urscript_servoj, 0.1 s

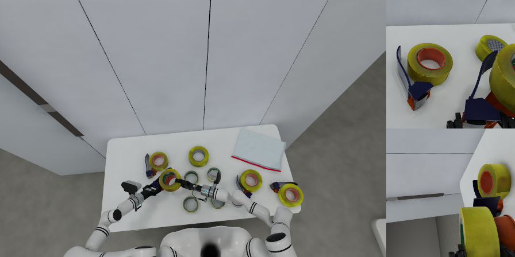R joints 23 109 -138 -80 -43 -14 162, 335 122 188, 38 89 -25, -16 -20 -97, 47. L joints -1 -62 126 97 -105 -24 29, 335 263 127, 50 -45 -74, -36 -89 30, 51. Camera 59 47 1397, 45 -2 -90, -8 -100 -2
servoj([0.3927, 1.9050, -2.4070, -1.3998, -0.7527, -0.2398, 2.8347]) # right
rq_move(62) # right
servoj([-0.0144, -1.0760, 2.1943, 1.6958, -1.8388, -0.4121, 0.4986]) # left
rq_move(45) # left

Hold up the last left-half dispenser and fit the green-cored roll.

servoj([0.5053, 1.8212, -2.5156, -1.4746, -0.7465, -0.0861, 2.9289]) # right
rq_move(250) # right
rq_move(212) # left
